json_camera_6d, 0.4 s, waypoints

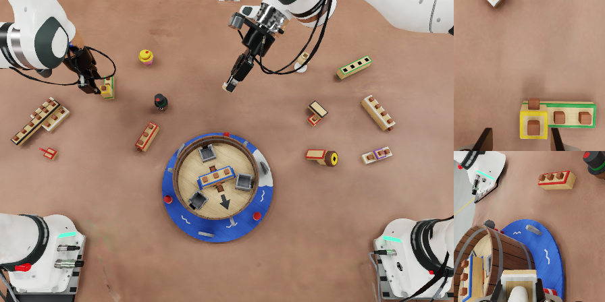R 10 -190 771, -53 79 32, -7 -41 91, 31. L -431 -221 878, -2 34 94, -14 -93 33, 55. Camera 849, 0 -32 -95
{"right": {"position": [0.010, -0.190, 0.771], "rotation": [-0.846, -0.456, -0.275, -0.072, -0.414, 0.908], "gripper": 0.031}, "left": {"position": [-0.431, -0.221, 0.878], "rotation": [-0.990, 0.127, -0.065, -0.142, -0.933, 0.331], "gripper": 0.055}}

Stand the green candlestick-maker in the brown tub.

{"right": {"position": [0.010, -0.190, 0.771], "rotation": [-0.847, -0.457, -0.274, -0.071, -0.414, 0.908], "gripper": 0.000}, "left": {"position": [-0.428, -0.231, 0.883], "rotation": [-0.990, 0.137, -0.037, -0.141, -0.937, 0.318], "gripper": 0.056}}
